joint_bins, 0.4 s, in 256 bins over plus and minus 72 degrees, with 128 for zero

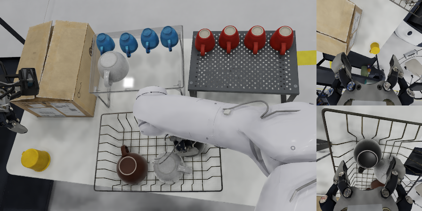R joints 4 -68 -17 -84 147 26 -76, 369 -145 82, 4 -27 -96, -99 -14 0, 105. L joints 0 -21 -20 -107 10 -30 -84, 382 307 264, 4 -9 -100, -91 -42 0, 106. Camera 155 -209 887, 36 19 -91, 6 -98 -18

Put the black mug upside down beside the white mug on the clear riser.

129 127 125 130 129 127 131 255 120 129 137 128 127 128 131 253
